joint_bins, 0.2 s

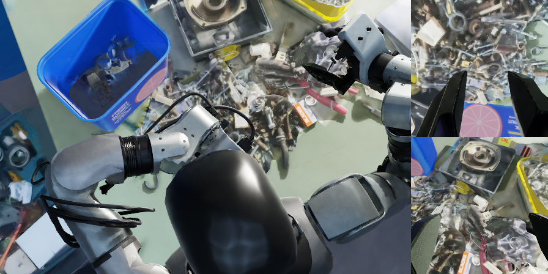R joints -9 -45 -48 -39 7 82 76, 241 -274 203, 74 33 -59, 37 -93 -5, 82. L joints -107 30 -93 -24 -9 36 -65, 204 -35 114, 6 -11 -99, -37 92 -12, 37. Camera 38 43 1016, 18 -9 -98, -42 -91 0

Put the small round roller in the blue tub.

128 128 128 128 128 128 128 255 132 112 117 121 135 131 131 119
